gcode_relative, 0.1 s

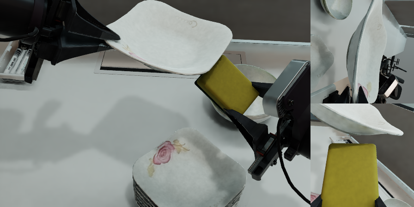R 325 -125 245, 64 76 -12, 75 -59 29, 47. L 334 62 333, 29 -83 -49, 22 -44 87, 9. Camera -25 -28 609, 67 5 -74, 8 -100 0

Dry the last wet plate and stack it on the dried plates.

T1 G91 G1 X1.8 Y1.5 Z1.1 A0.8 B-0.9 C0.2 S2.4
T2 G91 G1 X0.1 Y0.3 Z1.0 A-0.1 B0.2 C0.4 S0.0
